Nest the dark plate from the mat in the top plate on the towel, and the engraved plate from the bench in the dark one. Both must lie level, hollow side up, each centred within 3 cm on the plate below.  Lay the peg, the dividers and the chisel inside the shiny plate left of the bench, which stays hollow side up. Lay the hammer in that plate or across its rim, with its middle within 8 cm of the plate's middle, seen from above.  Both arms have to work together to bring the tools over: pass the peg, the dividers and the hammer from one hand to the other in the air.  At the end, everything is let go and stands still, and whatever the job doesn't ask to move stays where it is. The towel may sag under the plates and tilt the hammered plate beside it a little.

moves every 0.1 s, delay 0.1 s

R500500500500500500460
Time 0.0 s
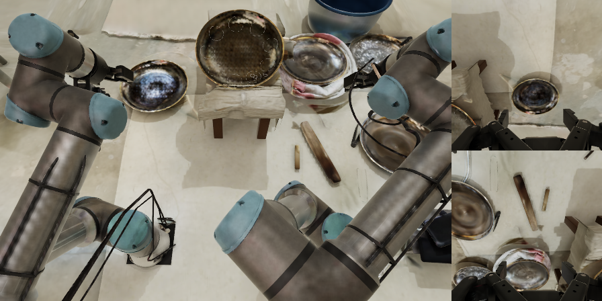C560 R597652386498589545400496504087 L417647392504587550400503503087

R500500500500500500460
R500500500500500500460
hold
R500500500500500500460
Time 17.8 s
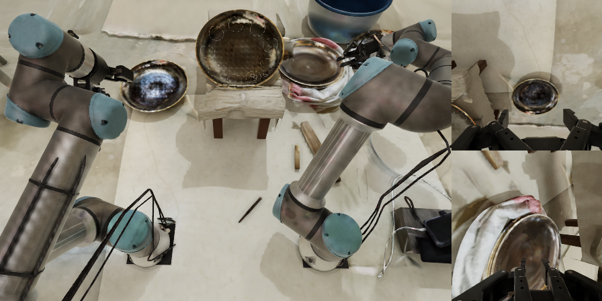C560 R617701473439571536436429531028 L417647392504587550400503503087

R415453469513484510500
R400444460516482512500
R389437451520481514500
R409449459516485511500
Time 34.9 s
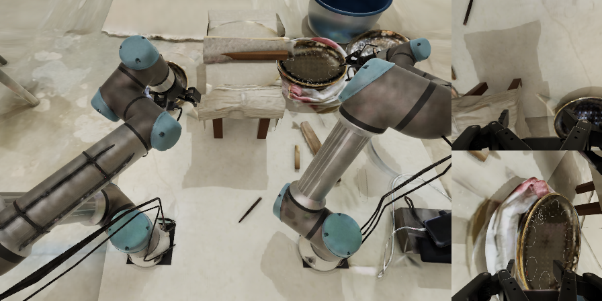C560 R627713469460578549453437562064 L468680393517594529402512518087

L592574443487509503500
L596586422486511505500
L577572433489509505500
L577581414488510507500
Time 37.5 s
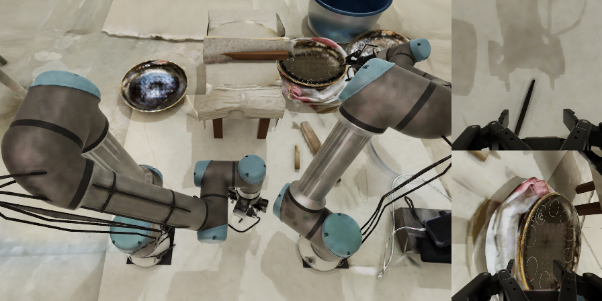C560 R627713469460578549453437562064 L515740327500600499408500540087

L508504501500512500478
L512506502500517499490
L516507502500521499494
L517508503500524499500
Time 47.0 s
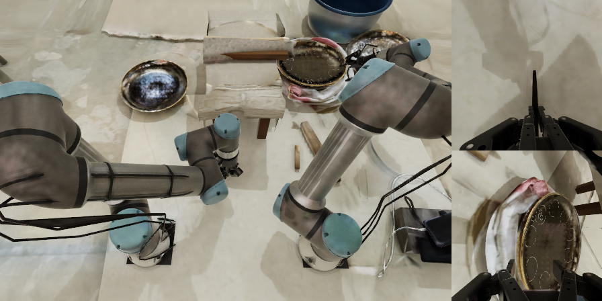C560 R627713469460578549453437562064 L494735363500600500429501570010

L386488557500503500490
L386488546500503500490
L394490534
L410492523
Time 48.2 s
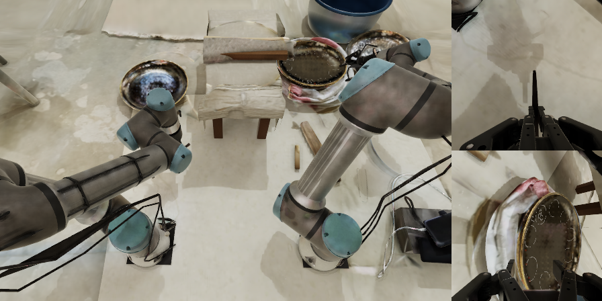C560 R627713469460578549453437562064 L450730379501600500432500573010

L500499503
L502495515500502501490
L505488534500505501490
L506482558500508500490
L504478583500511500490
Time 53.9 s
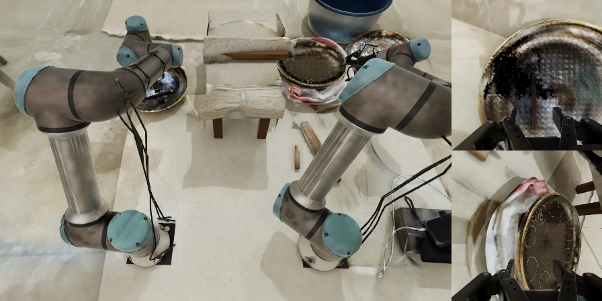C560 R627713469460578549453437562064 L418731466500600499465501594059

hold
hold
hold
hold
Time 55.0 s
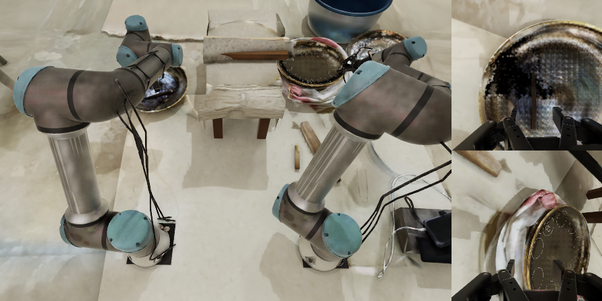C560 R622712458467585542446447565064 L418730466500600499465501594059

R473497436490496486500
R484499459494498491500
R491499478497499495500
R496500489
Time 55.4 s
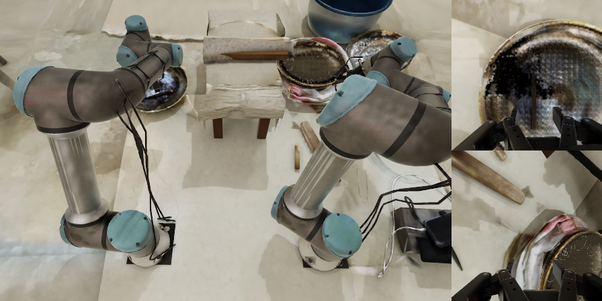C560 R615711440479592532437462568064 L418730466500600499465501594059

R498500495
R499500498
hold
hold
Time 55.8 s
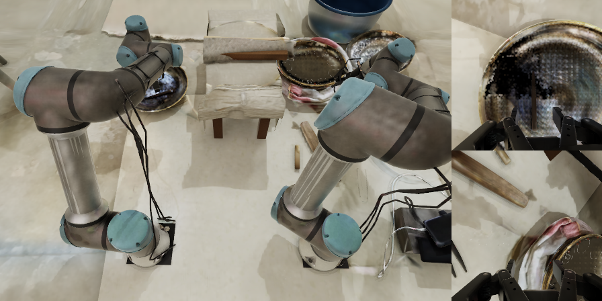C560 R614711438480593532437463568064 L418731466500600499465501594059

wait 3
R493503495499498500500
R475512480497492497500
R449525456493484493500
R423540427490474488500
R405552399487466484500
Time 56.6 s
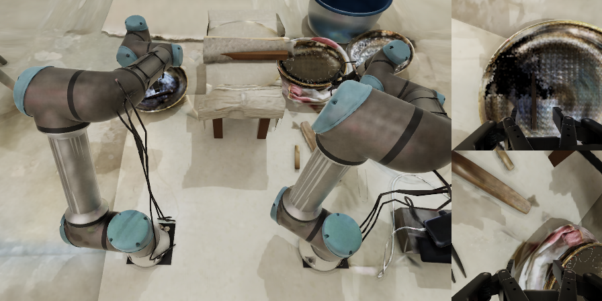C560 R607715432481594527430468564064 L418731466500600499465501594059

R422544413489471486500
R420550396488467485500
R444537422491476489500
R442542407490472488500
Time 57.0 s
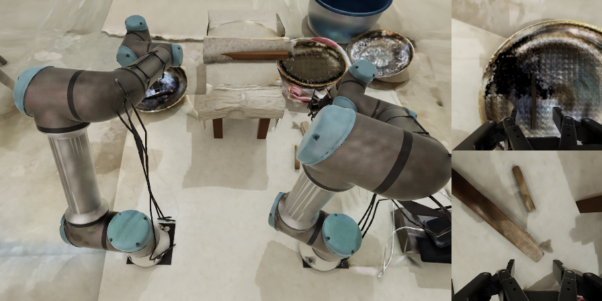C560 R587727408488598514412483545064 L418731466500600499465501594059

R445545398489470487500
R449545395489469487500
R460538410491474489500
R474527436493482493500
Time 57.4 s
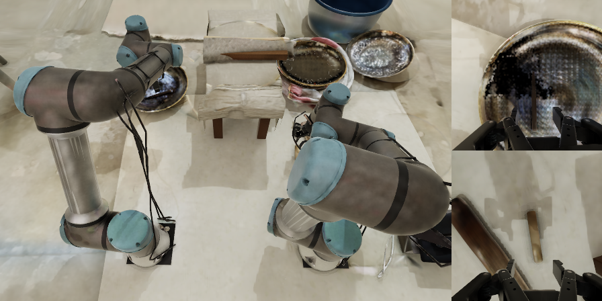C560 R576736388495600505404494527064 L418731466500600499465501594059

R485516461496489496500
R492509479498494498500
R496504490499497499500
R498502495
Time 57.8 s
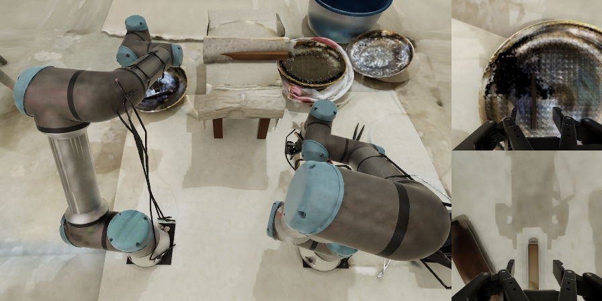C560 R572741376500600501401499515064 L418731466500600499465501594059

R500501498
hold
hold
hold
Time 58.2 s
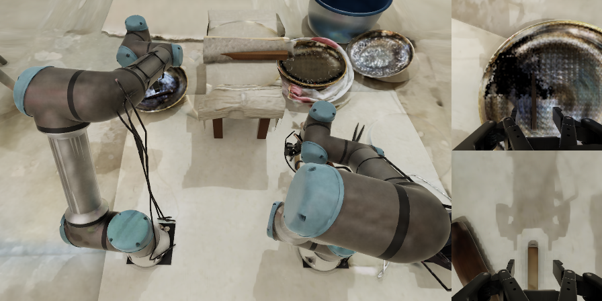C560 R571741375500600500401500514064 L418731466500600499465501594059

hold
R500503502
R500506504
R500509504
R499511504
R499512503
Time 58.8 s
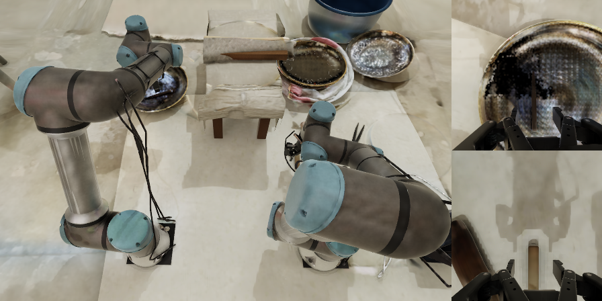C560 R572742375500600500401500514064 L418731466500600499465501594059

R499512502
R499512501
R499511500
R499511500
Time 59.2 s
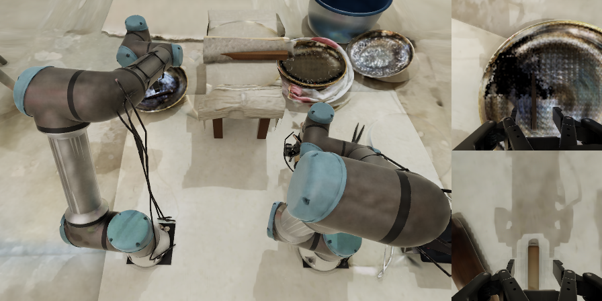C560 R571745376500600500401500514064 L418731466500600499465501594059

R499511499
R499510499
R500510499
R500507500500500500460
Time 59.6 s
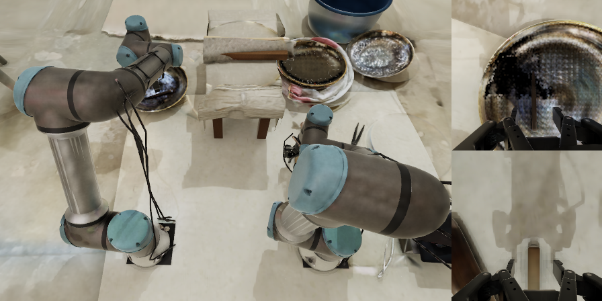C560 R571747376500600500401500514064 L418731466500600499465501594059

R500505500500500500460
R500503500500500500460
hold
R499501500499500500460
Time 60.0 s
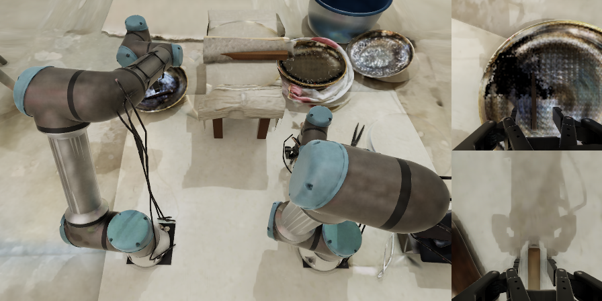C560 R571748376500600501401500514039 L418731466500600499465501594059

R499501500499500500468
R499501500500500500475
R500500500500500500476
R500496500500500500480
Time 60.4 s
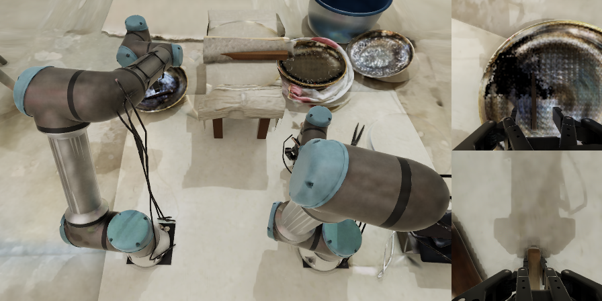C560 R571749376500600500401500514020 L418731466500600499465501594059

R500493500500500500480
R500488500500500500480
R500483501
R500480501
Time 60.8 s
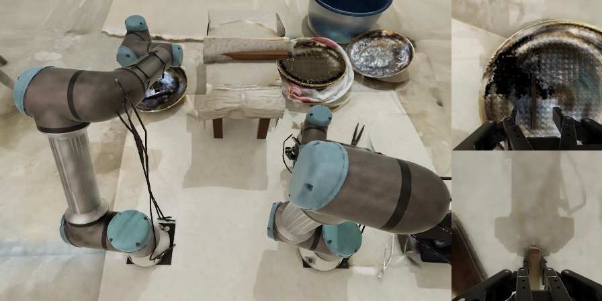C560 R571748376500600500401500514020 L418731466500600499465501594059

R500478501
R500479500
R500481500
R501486500
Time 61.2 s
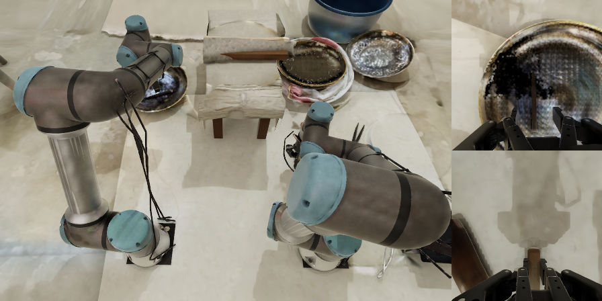C560 R571743376500600500401500514020 L418731466500600499465501594059

R501491500
R501494500
R501497500
R501498500
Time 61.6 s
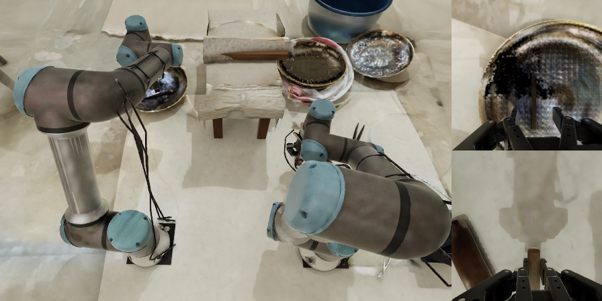C560 R571741376500600500401500514020 L418731466500600499465501594059

R500498501
R500499501 L507490497501501498500
L525463486501505493500
L551423469502509485500
L577382445503515477500
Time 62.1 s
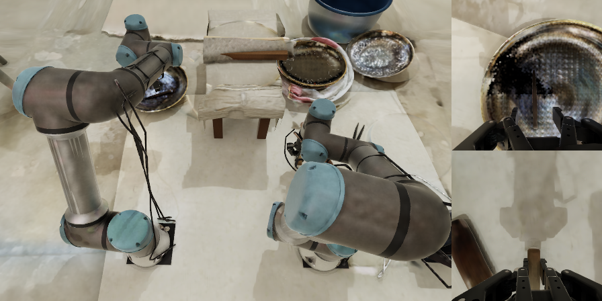C560 R571740376500600500401500514020 L421726465503600500467501594059

L567396450503513479500
L550422460502510484500
L558406444503513481500
L568384423504516476500
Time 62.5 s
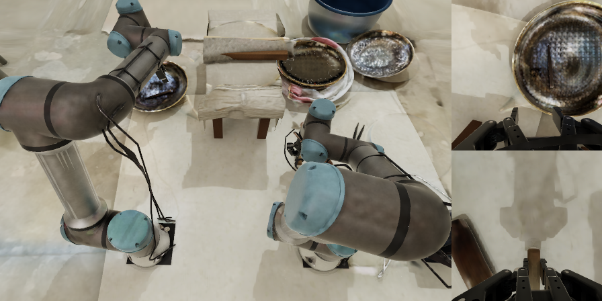C560 R571740376500600500401500514020 L436704455519598501476503597059

L558400432504514479500
L543424446503510484500
L543419436503512483500
L542416429503512482500
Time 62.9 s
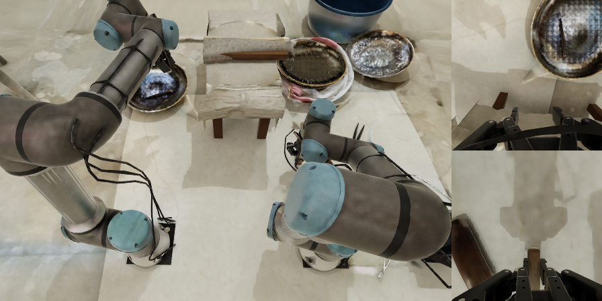C560 R571740376500600500401500514020 L450680440535594502487503599059

L539422432503512483500
L529441447502509487500
L518463465501506492500
L510480481501503496500
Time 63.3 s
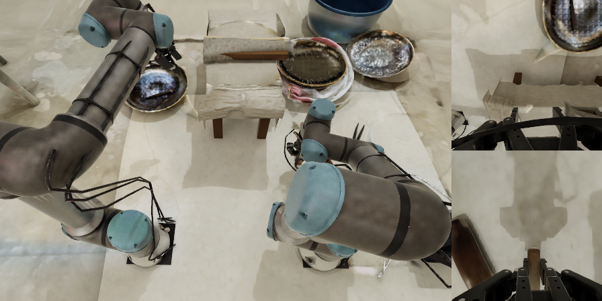C560 R571740376500600500401500514020 L459662426547588501497501600059

L505491490
L502496495
L501498497
hold
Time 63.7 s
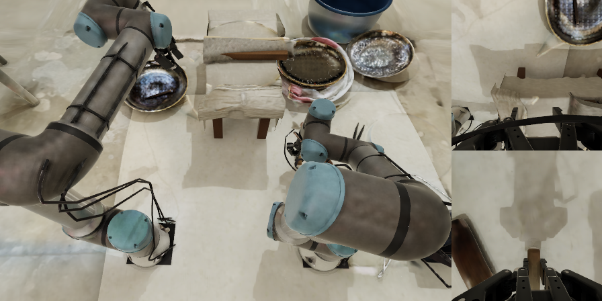C560 R571740376500600500401500514020 L461659423549587501498500600059

hold
hold
R501495503500498500490
R502483511500494500490
R505464523500487500490
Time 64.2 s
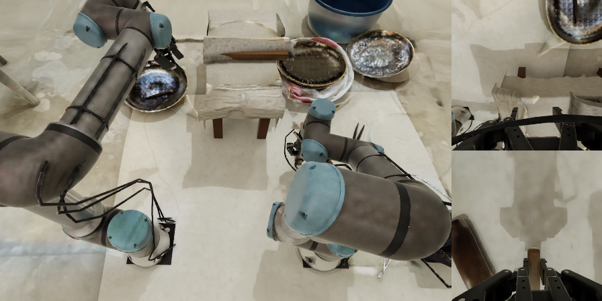C560 R571740376500600500401500514020 L461659422549587501499500600059

R506441535501479501490
R506417543501471501490
R505395546501465501490
R502378542502461501490
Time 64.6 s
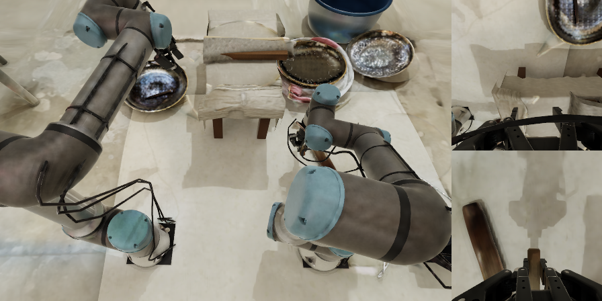C560 R572728383500600500400500498020 L461659422549587501499500600059

R500402531501469501490
R497396523502469501490
R494396514501469500490
R492394508501469500490
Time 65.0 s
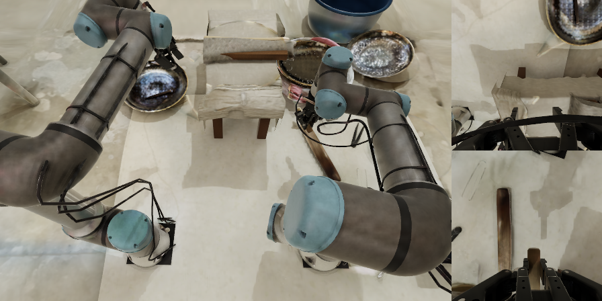C560 R573702392499600500405499470020 L461659422549587500499500600059

R491401502501471500490
R492421499501477500490
R494447497501485500490
R496468498501491500490
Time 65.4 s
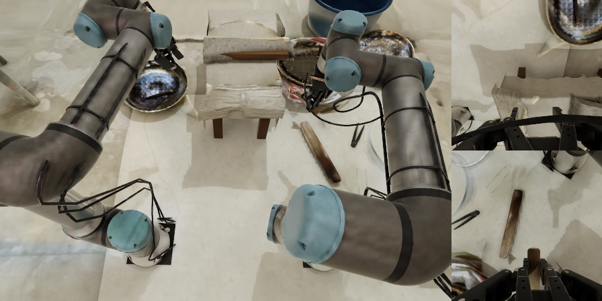C560 R571680393499600501414499448020 L461659422549587500498500600059

R497483499501495500490
R498491499
R499495500
R499497500
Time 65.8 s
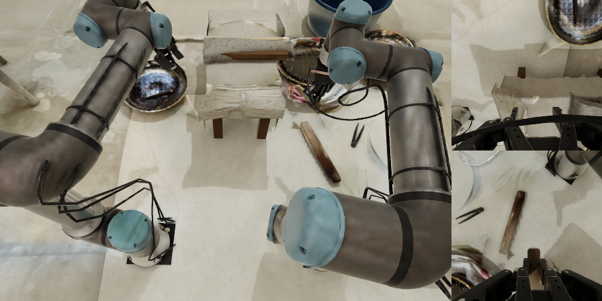C560 R570674393498600501417499443020 L461659422549587501498500600059

hold
hold
hold
hold
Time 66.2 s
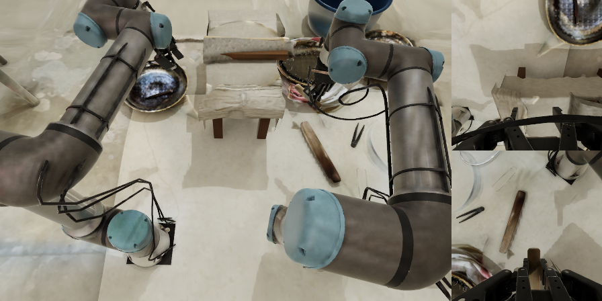C560 R570673393498600501418499443020 L461659422549587501498500600059

R496499505500498500490
R484493517500492500490
R464486535500483501490
R437481555500472501490
R406478571500462501490
R418483559500468500490
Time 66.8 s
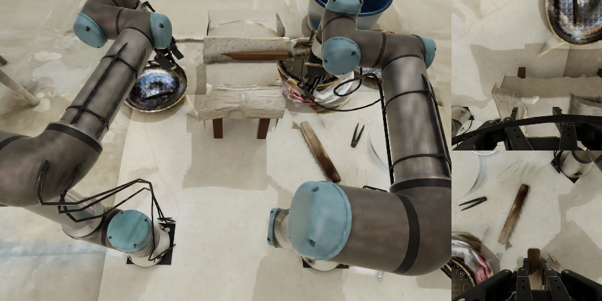C560 R562670400498600502426499433020 L461659422549587501498500600059

R394485563500463500490
R370490560500459500490
R391494546500466500490
R369498542500462501490
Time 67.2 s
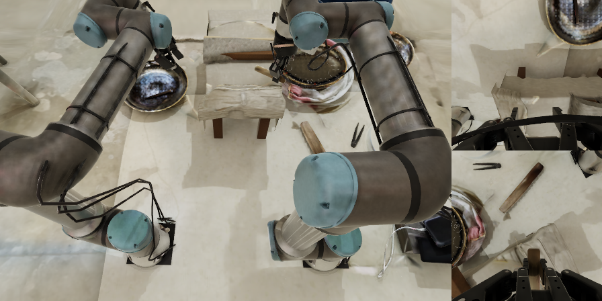C560 R537665415497600501450500414020 L461659422549587501499500600059

R401501527500472501490
R383505523500469501490
R374509515500468500490
R398509510500474500490
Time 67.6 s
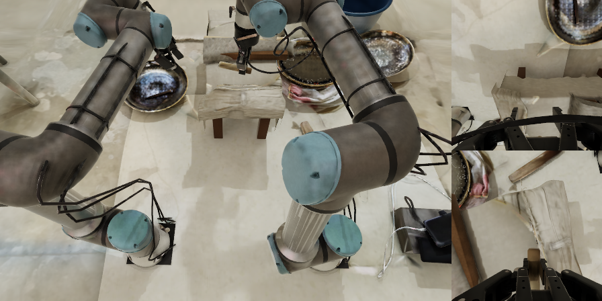C560 R506665422496600501478500402020 L461659422549587501499500600059

R401511504500476500490
R422511500500481500490
R445509499500487500490
R465507498500492500490
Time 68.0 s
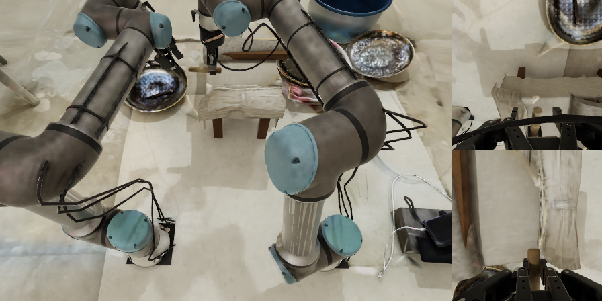C560 R483667423496600500498500400020 L461659422549587501499500600059

R482505499500496500490
R491504500
R496503500
R498502501
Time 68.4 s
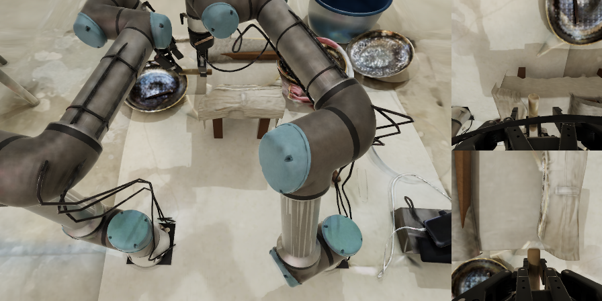C560 R479668422496600500501500400020 L461659422549587501499500600059

R499502501
hold
hold
hold
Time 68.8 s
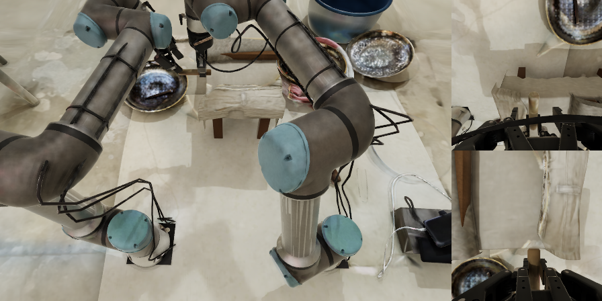C560 R479668422496600500501500400020 L461659422549587501499500600059

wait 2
R499497500
R498494500
R495489500
R493486499
R491483499
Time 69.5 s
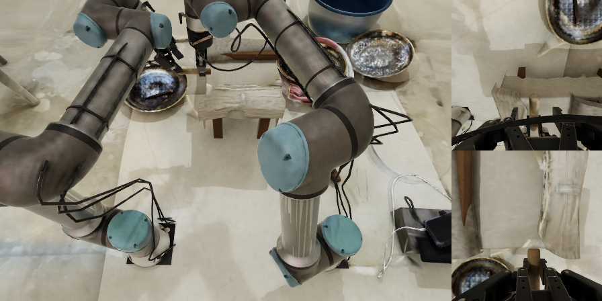C560 R478667423496600500501500400020 L461659422549587501499500600059

R490482499
R489481499
R489481500
R490483500
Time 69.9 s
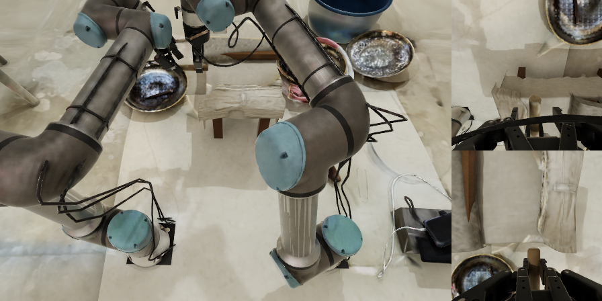C560 R476663422496600500501500400020 L461659422549587501499500600059

R491485500
R493489499
R495493499
R497496499
